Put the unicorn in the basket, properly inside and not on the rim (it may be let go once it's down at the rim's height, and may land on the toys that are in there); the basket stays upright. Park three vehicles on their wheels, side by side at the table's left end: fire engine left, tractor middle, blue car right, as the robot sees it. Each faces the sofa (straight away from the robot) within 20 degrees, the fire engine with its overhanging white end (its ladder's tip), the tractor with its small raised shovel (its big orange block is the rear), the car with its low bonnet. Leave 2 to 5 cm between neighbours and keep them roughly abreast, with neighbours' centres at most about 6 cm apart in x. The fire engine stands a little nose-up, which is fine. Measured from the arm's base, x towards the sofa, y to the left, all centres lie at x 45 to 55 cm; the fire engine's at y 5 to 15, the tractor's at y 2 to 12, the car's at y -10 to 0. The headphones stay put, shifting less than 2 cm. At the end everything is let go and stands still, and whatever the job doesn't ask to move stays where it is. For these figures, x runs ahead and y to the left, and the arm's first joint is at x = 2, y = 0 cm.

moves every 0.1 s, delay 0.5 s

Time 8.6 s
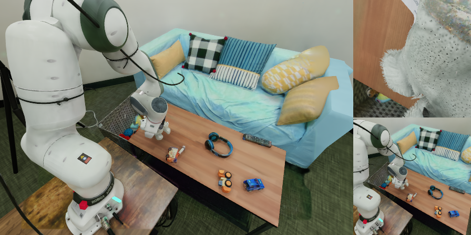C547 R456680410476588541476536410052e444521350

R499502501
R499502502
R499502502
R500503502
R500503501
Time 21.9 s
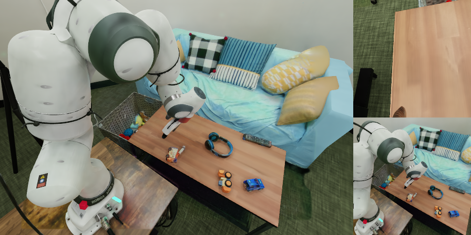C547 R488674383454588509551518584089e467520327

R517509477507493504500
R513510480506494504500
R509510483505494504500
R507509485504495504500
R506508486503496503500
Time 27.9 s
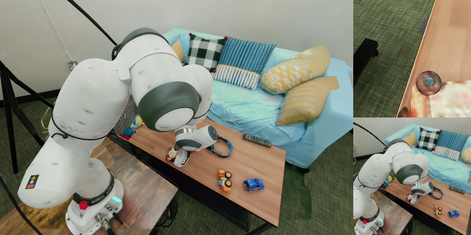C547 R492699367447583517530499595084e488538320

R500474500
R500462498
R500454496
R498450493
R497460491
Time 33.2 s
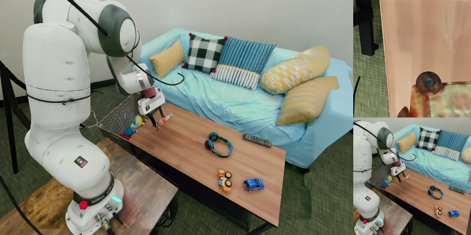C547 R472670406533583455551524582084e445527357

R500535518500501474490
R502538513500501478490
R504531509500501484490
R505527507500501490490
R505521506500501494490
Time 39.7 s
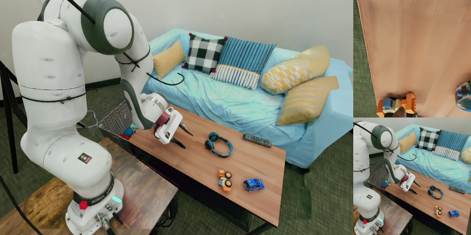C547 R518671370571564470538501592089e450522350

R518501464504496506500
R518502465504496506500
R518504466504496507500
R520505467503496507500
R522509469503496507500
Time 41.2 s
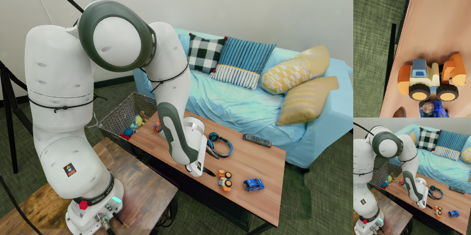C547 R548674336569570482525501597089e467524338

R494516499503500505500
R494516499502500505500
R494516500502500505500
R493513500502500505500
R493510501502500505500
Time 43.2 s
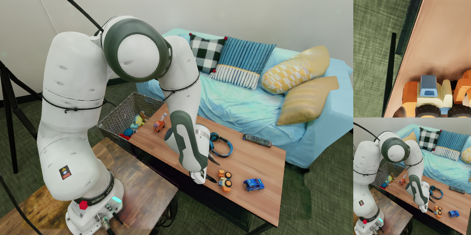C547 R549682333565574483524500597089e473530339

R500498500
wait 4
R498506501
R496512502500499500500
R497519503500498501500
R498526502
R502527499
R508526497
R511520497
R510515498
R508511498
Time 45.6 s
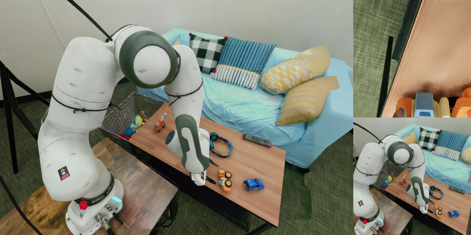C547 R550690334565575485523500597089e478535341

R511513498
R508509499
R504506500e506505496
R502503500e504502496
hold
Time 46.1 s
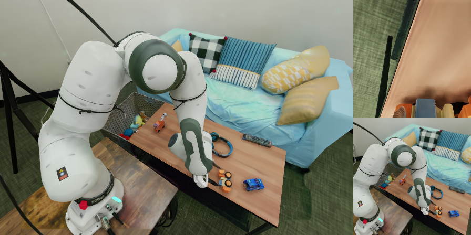C547 R554694333565575485523500597089e481539341

R501499499499499500460
R501499500499499500460
R500499500499499500460
R500499500499499500460
R500499500499499500460
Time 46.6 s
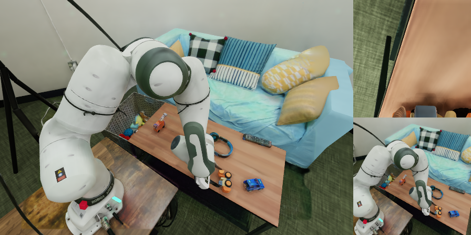C547 R555697332564575485523500597089e484542341

R500499500499499500460
R500492499
R500485499
R500473499
R499460499
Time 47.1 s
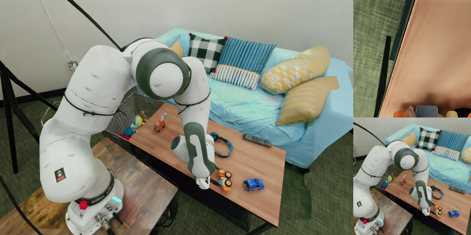C547 R555697332565575485523500597075e484542341

R497453498
R493450496
R491461496
R488474497
R487485498
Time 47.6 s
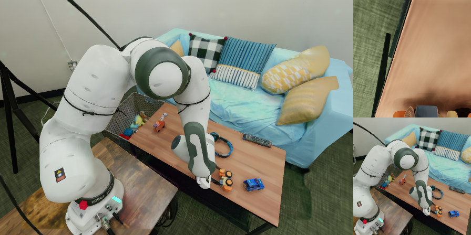C547 R557694333566574486521500598075e483540340

R487492498
R489494498
R491494497
R493493498
R495494499
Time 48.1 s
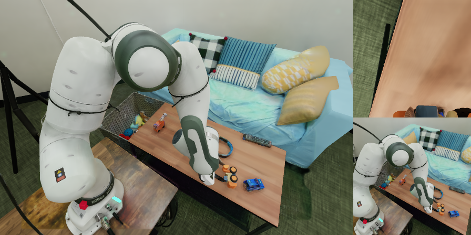C547 R558683333566574486520500598075e478533337

R498495499
R499498499
hold
hold
R501502500
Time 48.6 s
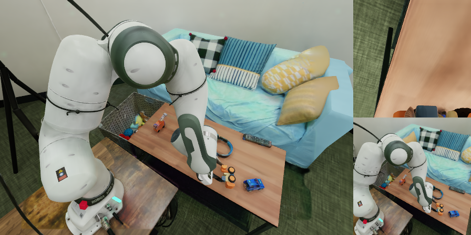C547 R556682333565575485522500598075e477531337

R501502500
R501502500
R501502500
R501502500
R501502500
R501502500
R501502500
R501502500
R501502500
R501502500
R502501501
R502501501
R502501501
R502500501
R497492507
R492484513
R484474522
R477464530
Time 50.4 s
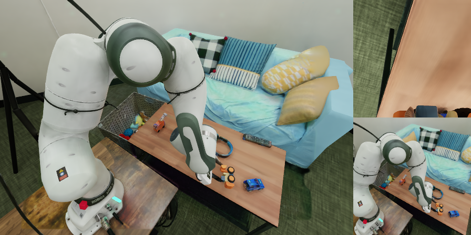C547 R555682332565575485522501597075e475530337

R469459532
R465458531
R462461529
R461465528
R461469527
R462471527
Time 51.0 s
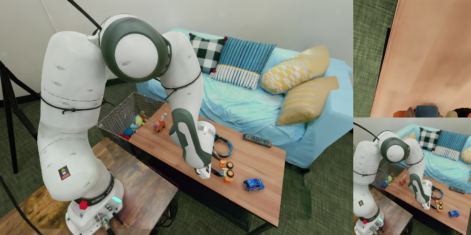C547 R553677340565575484522501597075e471527337

R464475526500500500490
R465477526499500501490
R467481523499501509490
R469483520499502516490
R471485519500503522490
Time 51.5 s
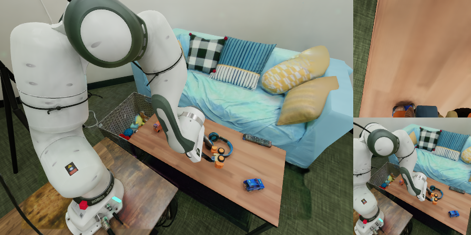C547 R542667354564576486522500598075e460519336

R473487518502503523490
R478489513502501518490
R475492514503502519490
R473494514502503520490
R475495512502503517490
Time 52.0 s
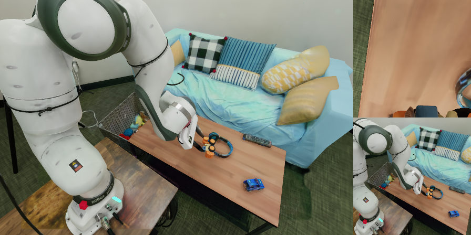C547 R532663364552584482525505597075e454515334

R474494514502503518490
R473493516501505520490
R472492521501507523490
R471492526501508525490
R471493529502509525490
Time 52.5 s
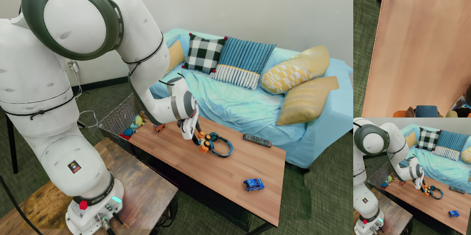C547 R526661371529594484528508596075e452514331

R471496531503510525490
R471501532504511525490
R470504534505512526490
R469506536506512525490
R469506538506513525490
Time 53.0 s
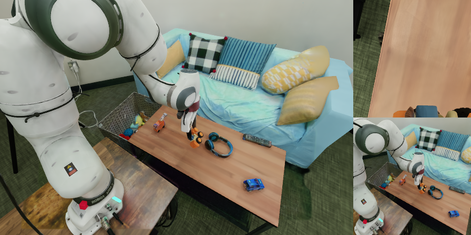C547 R516659379500599486534513593075e452514332

R468507539508513524490
R467507540509513523490
R467509540511512522490
R467511539512511520490
R468515537514510519490
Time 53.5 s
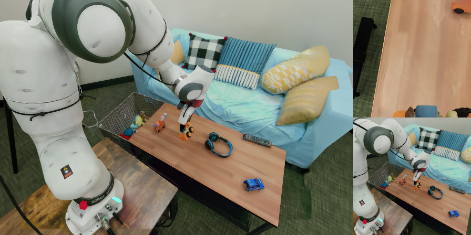C547 R506659391470595497544516588075e456517335

R468519535515509517490
R474528528517507516490
R480536522518506514490
R488543516516504510490
R493544511514503507490
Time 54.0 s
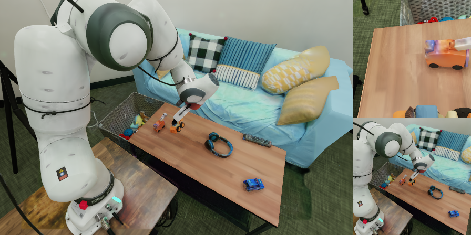C547 R495663406449584518554515583075e464523338

R495537509510502505490
R496531509506501504490
R497524508503501502490
R497520508
R496517507
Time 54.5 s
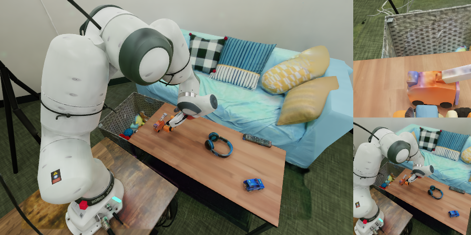C547 R488675413439570538558506581075e474531340

R496514505e504511509
R496510504e502509508
R496510503
R496512502
R496513501
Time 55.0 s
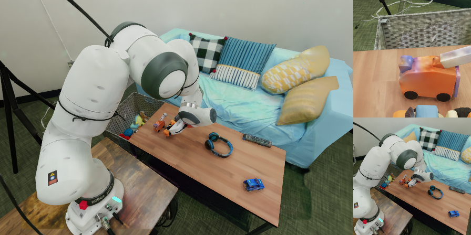C547 R488684414438566543559503581075e481539341

R496514500
R496511500
R496509500
R496506500
R496505500
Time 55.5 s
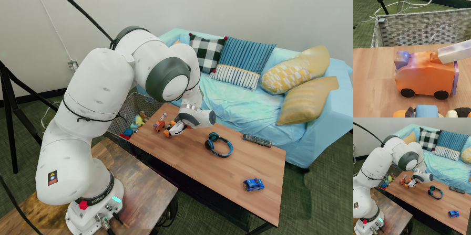C547 R487687415438565544559502581075e483541342

R496504500499499500516
R496504500499499500516
R497504500499500501514
R497503500
R499502499
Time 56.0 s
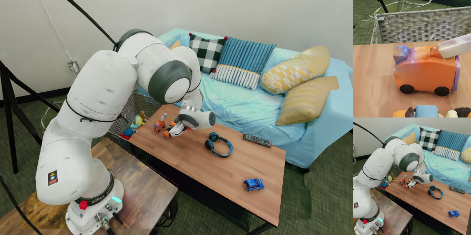C547 R487688415438565544559502581075e484543343

hold
hold
hold
R499498500
R499498500
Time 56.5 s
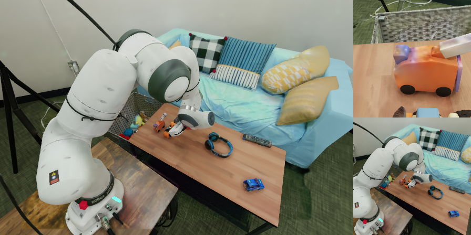C547 R486690415438566543559503581089e483543344

R498498500
R499498500
hold
hold
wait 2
R502495498
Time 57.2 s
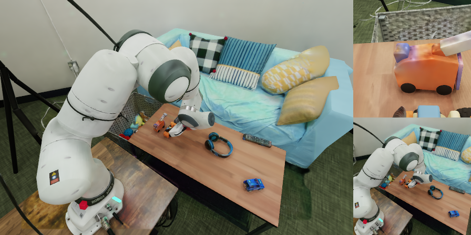C547 R487690415438565543559503581089e483543344

R503490497
R506482496
R507475494
R514466487
R518460481497500499500
R524464471491504500500
R526471464484509501500
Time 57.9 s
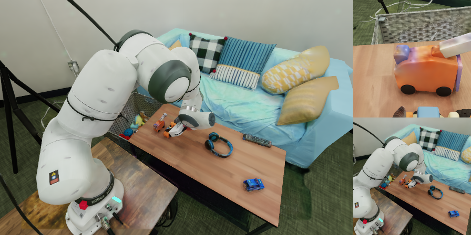C547 R487688415437564544559503580089e483542343

R526479459480512501500
R525484458478514502500
R524487458477516502500
R524488459477517502500
R524489460477517502500
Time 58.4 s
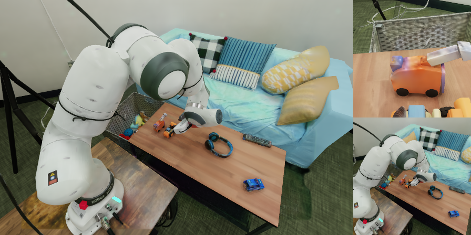C547 R497678411439565545563506577089e481537340

R524489460478517502500
R525490461478518501500
R527491462479518501500
R528492463479519500500
R529493464479519500500
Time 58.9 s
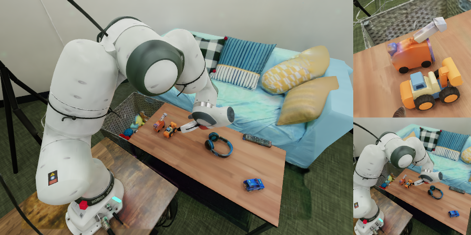C547 R511674397446574540579527555089e478532336

R531494465480520500500
R533495466480521499500
R534496466481521499500
R535497466481521498500
R536498467481521497500
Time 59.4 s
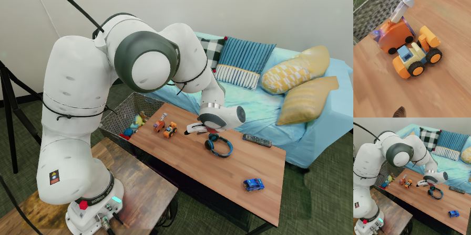C547 R521672385452581535587539529089e476530335

R536499467481522497500
R537501468482522496500
R538502468482522496500
R539504467483523496500
R540506467483523496500
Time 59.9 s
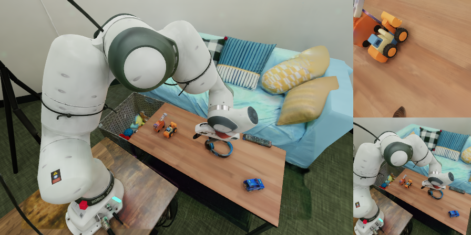C547 R533670373460587530590543496089e476529334

R540507467484523495500
R540508467484523495500
R540508467484524495500
R541508467484524495500
R542507467485524494500e512513502
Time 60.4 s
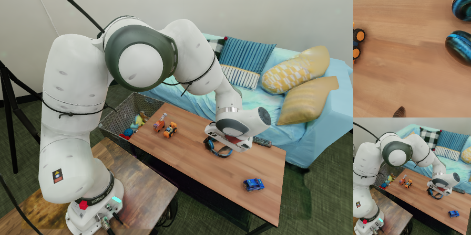C547 R545669360469592524584538463089e477530333

R542508467486524494500e512514502
R542508467487524494500
R542508466487524494500
R543508465487525493500
R543509465488525493500
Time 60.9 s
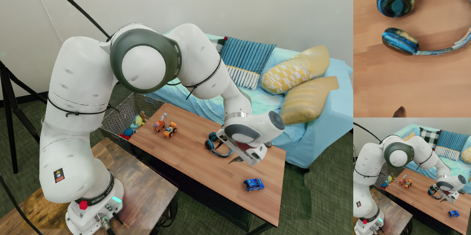C547 R558669348478596518569528433089e480533334

R543511467488525492500
R541512469489524492500
R532511478492518494500
R529513483493515494500
R527513487494514494500
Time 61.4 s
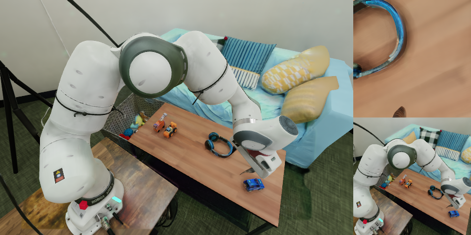C547 R571670336488599511545515412089e483537334

R527513489495513494500
R525513491496512495500
R520511494497508495500
R518511496498505496500
R516511498498503497500
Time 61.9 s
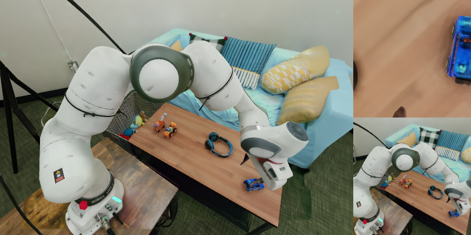C547 R581673327495600504524505403089e487542335

R515511498498503497500
R515512498499502497500
R515512498499502497500
R514512499499502497500
R512510500499502497500
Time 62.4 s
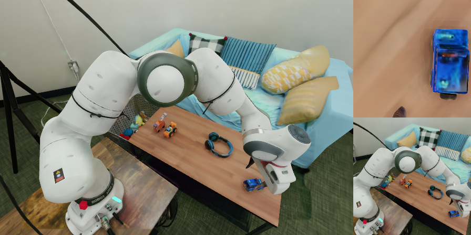C547 R586675324498600502515502401089e489546336

R510508501
R509506501
R508505501
R508505501
R506505501
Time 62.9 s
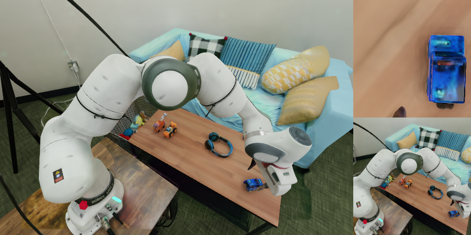C547 R588678323499600501514501401089e491549336

R504504502
R502503502
hold
hold
hold
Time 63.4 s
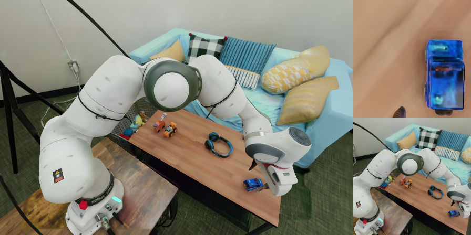C547 R590678323500600500513500401089e491550336

hold
hold
hold
hold
hold
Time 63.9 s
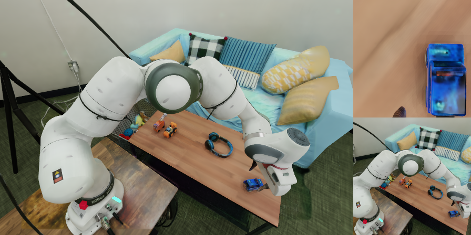C547 R590679323501600500512500401089e492551336

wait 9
R504505500
R508512501
R513522501500499501500
R517531501
R518539499498498501500
R516543499
R513541500
R511537500
R510530500
R510524500
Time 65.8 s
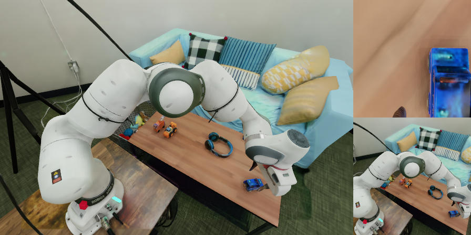C547 R593684324501600501513501401089e494555336

R509516500
R509511501
R508508501
R507507501
R506507501500501499460
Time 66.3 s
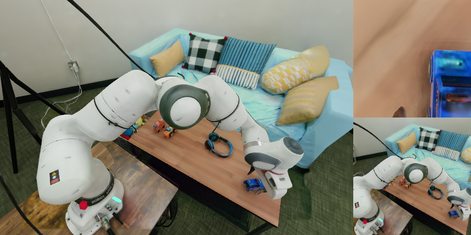C547 R594696324499600499515499401089e498564335

R505507500500501499460
R504507500500501499460
R503505500500501499460
R502502500500500500460
R501500499500500500460
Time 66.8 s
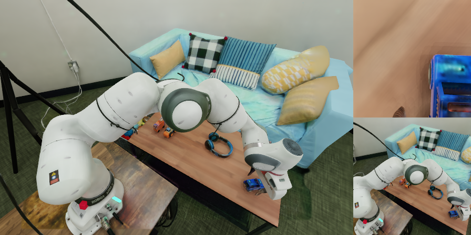C547 R595696324500600499515499401076e498566335

R501500499500500500460
R500494500
R500487500
R499474500
R499462500
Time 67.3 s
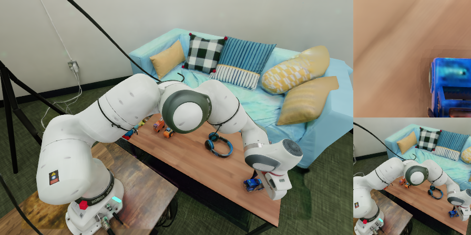C547 R596697324500600499514499401045e499567335

R497454499
R493450498
R487461497499500503490
R483474497498500503490
R481485496497500504490
R480491495497499504490
